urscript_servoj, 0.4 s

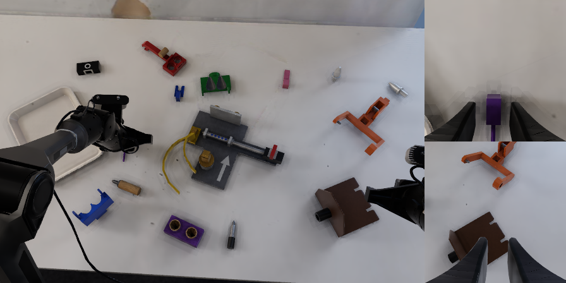R joints -10 49 -46 -1 55 1, 225 -317 247, 60 -8 -80, -12 -99 1, 17. L joints -12 111 -60 2 28 -13, 384 241 21, 25 1 -97, 2 -100 0, 30. Camera -1 -14 873, 43 4 -90, 6 -100 -2
servoj([-0.1805, 0.8556, -0.7990, -0.0159, 0.9614, 0.0117]) # right
rq_move(212) # right
servoj([-0.2150, 1.9387, -1.0556, 0.0351, 0.4924, -0.2275]) # left
rq_move(179) # left

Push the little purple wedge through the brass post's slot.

rq_move(214) # right
servoj([-0.2156, 1.9426, -1.0543, 0.0417, 0.4816, -0.2395]) # left
rq_move(255) # left
